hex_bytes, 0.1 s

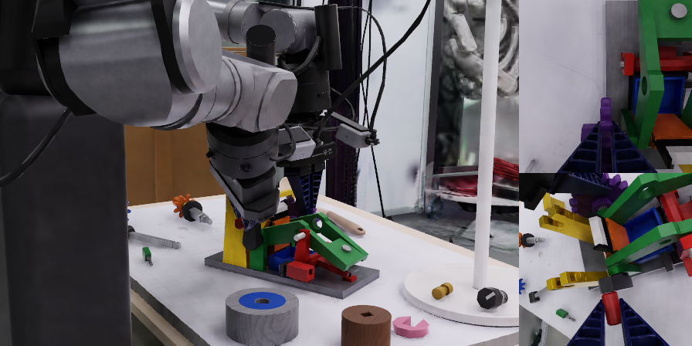R -20 289 1038, 5 71 71, 53 58 -62, 17. L 78 304 1141, 12 99 -10, -58 -1 -82, 11. Camera 385, 0 21 98, 100 0 0

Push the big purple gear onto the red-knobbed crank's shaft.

800800800800800800FFF80081C800800800800FFF
